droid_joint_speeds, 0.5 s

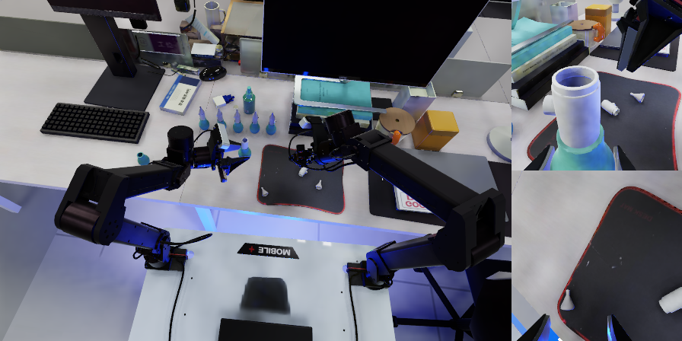R joints 29 79 58 -31 -23 15, 280 -67 139, 26 61 -75, 44 -76 -48, 37. L joints -14 76 26 35 56 16, 280 88 150, 31 -93 -16, -95 -32 0, 38. Camera -156 32 819, 49 2 -87, 7 -100 1

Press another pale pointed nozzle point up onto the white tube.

[-0.03, 0.20, 0.25, -0.53, 0.25, 0.29, 0.56, 0.00, 0.00, 0.00, 0.00, 0.00, 0.00, 1.00]
